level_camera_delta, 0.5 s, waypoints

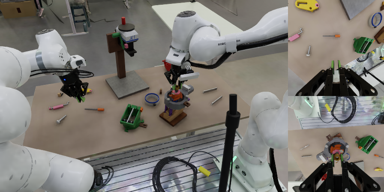R 157 622 771, 1 100 1, -96 1 -27, 26. L -299 667 729, 21 98 -2, 98 -21 -7, 18. Camera 834, 0 66 75, 100 0 0

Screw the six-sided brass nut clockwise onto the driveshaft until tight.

R500509500500500500474 L500500500500500500501
